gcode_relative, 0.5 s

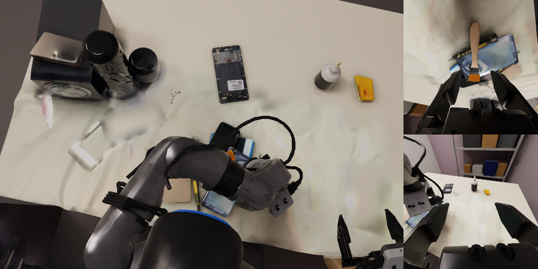R 163 -280 197, 90 34 -26, 34 -94 -4, 82. L 204 -63 78, 5 19 -98, -78 62 8, 53. Camera 102 9 965, 18 4 -98, 23 -97 0

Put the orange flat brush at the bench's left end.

T2 G91 G1 X2.0 Y-0.4 Z-39.4 A0.9 B-0.6 C1.0 S27.4
